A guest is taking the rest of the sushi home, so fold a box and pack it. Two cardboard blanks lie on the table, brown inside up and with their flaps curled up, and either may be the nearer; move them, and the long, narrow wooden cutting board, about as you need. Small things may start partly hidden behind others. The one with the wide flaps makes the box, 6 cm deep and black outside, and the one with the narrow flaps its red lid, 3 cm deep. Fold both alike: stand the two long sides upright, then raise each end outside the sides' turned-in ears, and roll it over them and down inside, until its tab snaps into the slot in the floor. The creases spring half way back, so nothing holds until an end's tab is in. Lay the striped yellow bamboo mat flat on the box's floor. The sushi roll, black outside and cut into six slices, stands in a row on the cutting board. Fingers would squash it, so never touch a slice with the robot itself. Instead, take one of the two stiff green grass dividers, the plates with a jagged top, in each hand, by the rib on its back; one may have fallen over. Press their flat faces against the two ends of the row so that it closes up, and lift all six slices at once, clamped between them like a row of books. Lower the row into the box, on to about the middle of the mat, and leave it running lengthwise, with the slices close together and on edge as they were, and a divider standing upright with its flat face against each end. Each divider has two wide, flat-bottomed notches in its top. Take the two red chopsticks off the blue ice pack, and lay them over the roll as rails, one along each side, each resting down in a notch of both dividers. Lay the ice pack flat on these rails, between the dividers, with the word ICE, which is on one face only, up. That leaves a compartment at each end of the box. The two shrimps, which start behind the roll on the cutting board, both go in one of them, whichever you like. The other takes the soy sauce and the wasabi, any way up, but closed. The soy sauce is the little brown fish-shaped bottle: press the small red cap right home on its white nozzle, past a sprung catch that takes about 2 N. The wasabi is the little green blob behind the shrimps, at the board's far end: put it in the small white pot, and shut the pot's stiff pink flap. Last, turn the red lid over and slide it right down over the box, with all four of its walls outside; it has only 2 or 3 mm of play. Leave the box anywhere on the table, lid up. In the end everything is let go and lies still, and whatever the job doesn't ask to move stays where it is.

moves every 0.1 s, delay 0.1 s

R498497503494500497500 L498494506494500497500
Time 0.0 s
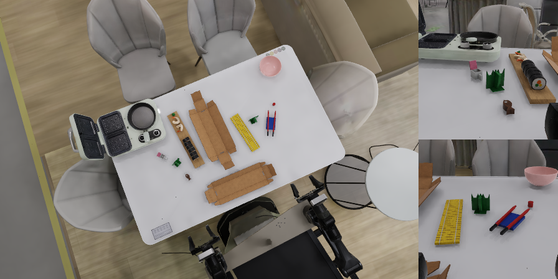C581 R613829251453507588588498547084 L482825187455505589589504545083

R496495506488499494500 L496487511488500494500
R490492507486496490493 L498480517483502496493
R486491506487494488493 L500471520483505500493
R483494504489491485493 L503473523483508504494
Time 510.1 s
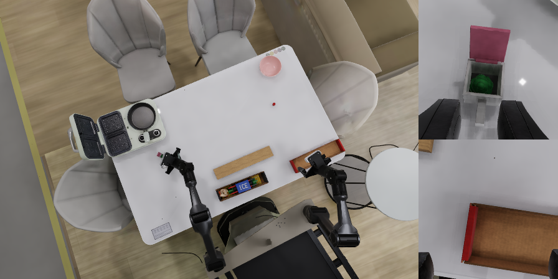C581 R623833272479593531582500557075 L432865280437572530542499591021

L497512501
L497508501
L498503501
L498501501
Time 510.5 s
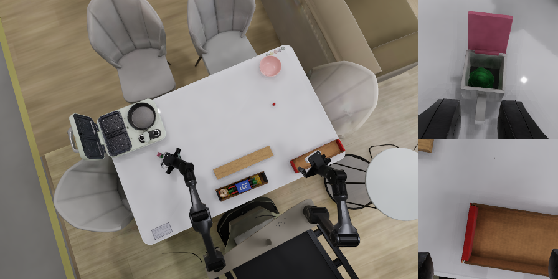C581 R623833272479593531582500557075 L432868280438572530542499591021

hold
hold
L499500501500500500479
L499500501500500500479
L499501500500500500493
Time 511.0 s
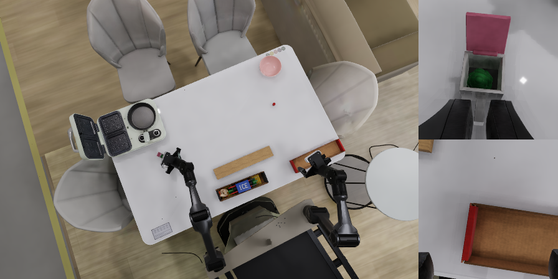C581 R623833272479593531582500557075 L432867280437572530542499591006

hold
L500502499
L500502499
L500502499
L500502499
L500502499
L500502499
L500502499
L500502499
L500502499
L500502499
L500502499
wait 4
L500494499
L500486499
L500479499
L499472499
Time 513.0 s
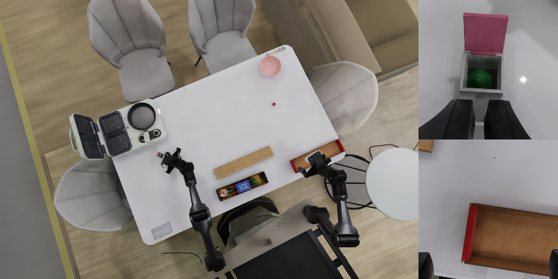C581 R623833272479593531582500557075 L432867280438572530543500590005

L504460499502502501496
L510452499502505501496
L511457499502506501496
L515459498502508501496
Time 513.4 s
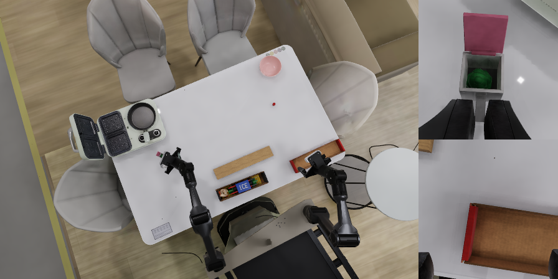C581 R623833272479593531582500557075 L433857280438572532545499589005

L518461497501510500496
L516470499501509500496
L522475502503513501496
L529481503504518501496
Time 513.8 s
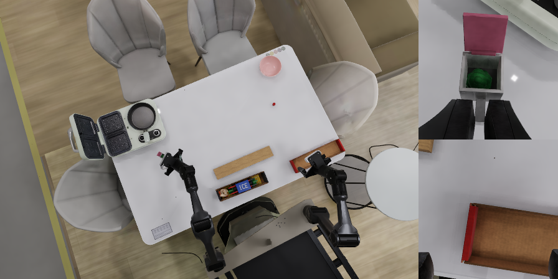C581 R623833272479593531582500557075 L437846278441572537552499585005

L535485503505522501496
L538486504506524501496
L539487505506525501496
L539488505506525500496
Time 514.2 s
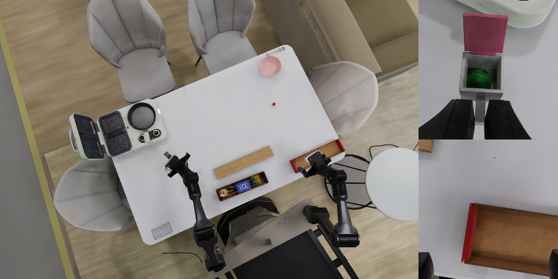C581 R623833272479593531582500557075 L445843277449570549567498574005

L540489505507525500496
L540489505507525500496
R485496502501495502492 L537489506507523500496
R471492505503491505492 L534489507508520499496
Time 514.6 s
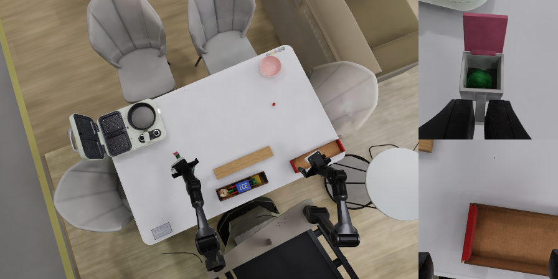C581 R623833272479593531582500557073 L458841276466569564586497550005

R464490506503488506495 L529489507508517499496
R459490507503487507491 L528489507508516499496
R456490509504486507491 L527488507509515499496
R458491509504486507495 L524488508509513498496
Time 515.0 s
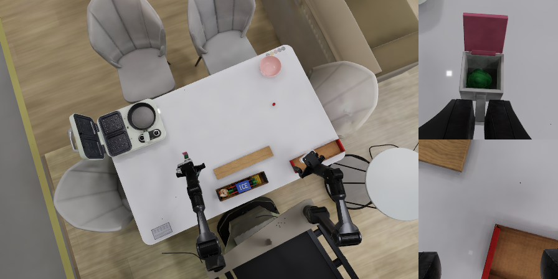C581 R612830273470590530574503567062 L468840275481568571595495530005

R458490510505486507490 L523487508509513499496
R456489510505486507491 L522488507508513499496
R458489509505486507495 L521490505507512498496
R457488509505486508490 L522492503506512498496
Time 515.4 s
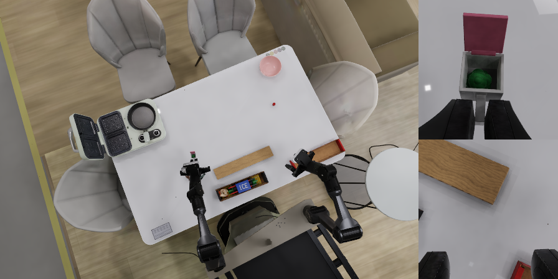C581 R601828275461587528564504576051 L475837276494565576599494513005

R455487509505486508491 L523493502505513497496
R457486508505487508495 L522494502505512496496
R456485508505487509490 L525494502504512496496
R456485507505487509491 L526494502504513495496
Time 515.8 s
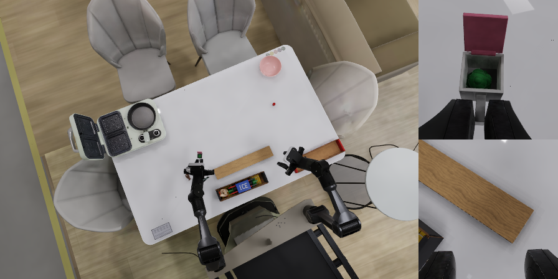C581 R586825278450583524550505587041 L484834275508561579600497493005

R458485506505487508495 L525495502504512495496
R470488504504491507500 L519496502503508494496
R474488503503493506491 L517497502502506493496
R476488503503493506491 L516496502502506493496
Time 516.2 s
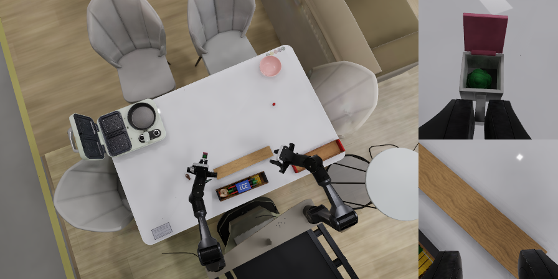C581 R576823280442579519538505592032 L489833275518559579598499479005

R476487502503493506495 L516496502502506492496
R478487500503494506500 L515496503502505492496
R481488499502495505500 L514496504502504492496
R483488498502496505500 L513495504502503492496
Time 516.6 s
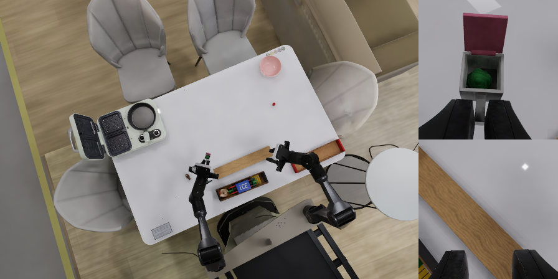C581 R570822282439577517532505595026 L492833274523559577596500472005

R485488498502496505500 L513495504502503492496
R485488497502496505500 L512495505502502492496
R485488497502496505500 L512494505502502492496
R487488497501497505500 L511494505502501491496
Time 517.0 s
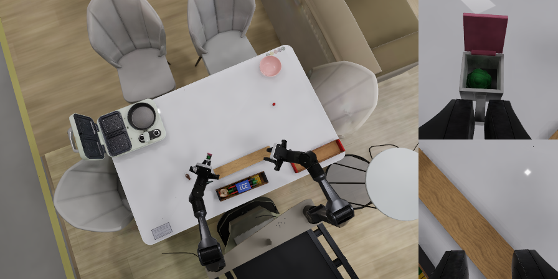C581 R567821283438576516529504596026 L493833274525559577595500468005

R490489496501498505500 L510494505502501491496
R492489496501498504500 L509494506502500491496
R493490495501498504500 L508494506502500492496
R493490495501499504500 L507494506502499492496
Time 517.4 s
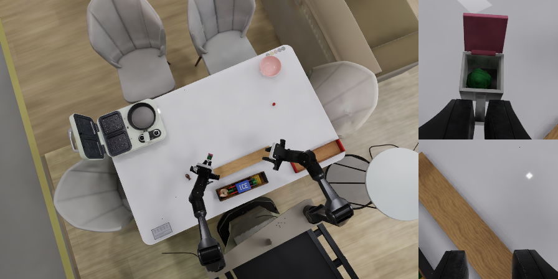C581 R566821283436576515527504596026 L494833273527559576594500467005

R494490495501499504500 L507494506502499491496
R494490495501499504500 L507494506502499491496
R494490495501499503500 L507494506502499492496
R494490495500499503500 L507494506502499492496
R494490495500499504500 L507494506502499492496
R495490495500500503500 L507494506502499491496
R495490495500500503500 L507494506502499491496
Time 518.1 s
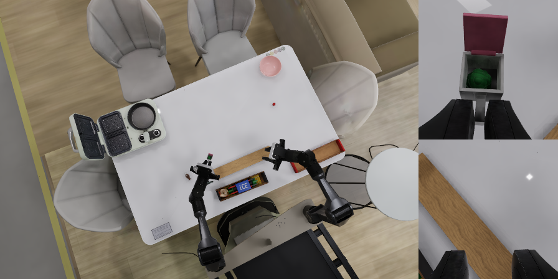C581 R565821283436575515527504596026 L494833273527559576594500466005

R495490495500500503500 L506495506502499493496
R495490495500499503500 L505495506502499493496
R495490495501499503500 L505495506502499493496
R495491495500499503500 L505495506502499493496
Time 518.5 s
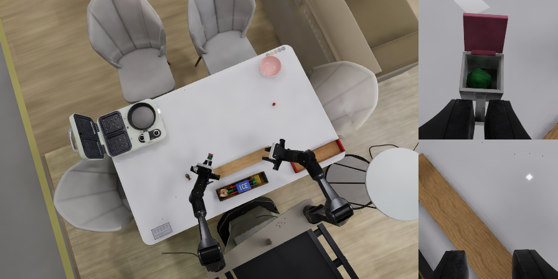C581 R565820283436575515527504596026 L495833274528558576594499466005

R495491494500500503500 L505496506501499494496
R495491494500500503500 L505496505501499494496
R495491494500500503500 L505496505501499493496
R495491495500500503500 L505497505501499493496
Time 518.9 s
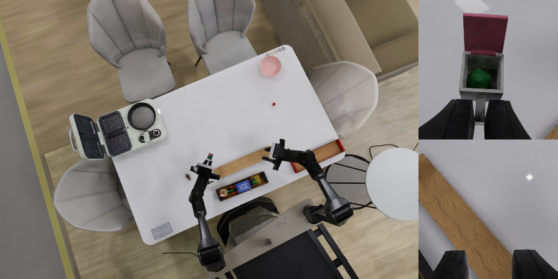C581 R565820283436575515527503596026 L495832274528558577594499466005

R496491495500500503500 L505497505501499493496
R496491496500500503500 L505497505501499493496
R497491496500500503500 L505497505501499494496
R497491496500500503500 L505497505501499494496
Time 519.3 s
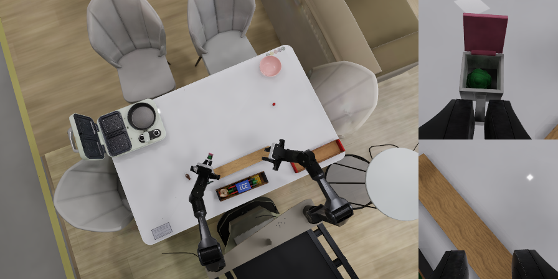C581 R565820283436575515526504596026 L495832274528558577594498466005

R497491496501500503500 L504498504501499494496
R497491496500500503500 L504499504501499494496
R497491496500500503500 L504499504501499495496
R497492496500500503500 L503499504500499495496
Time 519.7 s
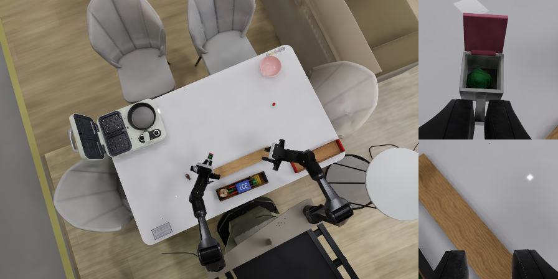C581 R565820283436575515526504596026 L495831274529557577594498467005

R497491496500500503500 L503500503500499495496
R497491496500500503500 L503500503500499495496
R497491496500500503500 L503501503500499496496
R497491496500500503500 L503501503500499496496
R497491496500500503500 L503501503500499496496
R497491496500500503500 L503501503500499495496
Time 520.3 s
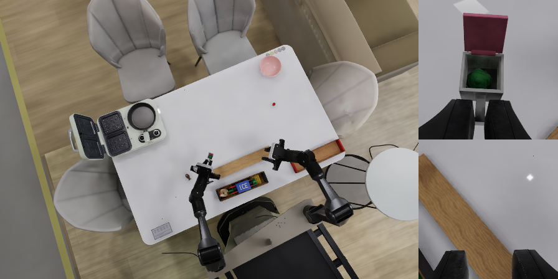C581 R565820283436575515526504596026 L495831274529557577594497467005

R497492496 L503500503500499495496
R498494497 L503500503500500496496
R499497498 L503501502500500496496
R499498498 L503501502500500496496
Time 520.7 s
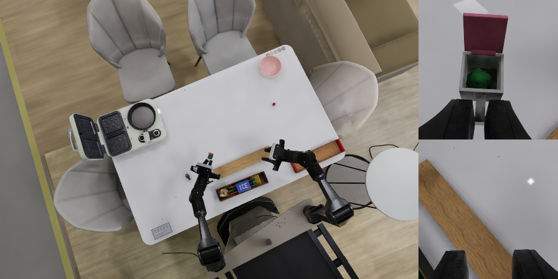C581 R564819282434574515526504596026 L495831274529556577594497467005

R499498498 L502500502500499497496
R499498498 L502501502500499497496
R499498498 L502501502500499497496
R485494501502495503490 L511499501501505497496
R471490503503490505490 L520497500502511497496
R465490505503488506495 L525496500502514497496
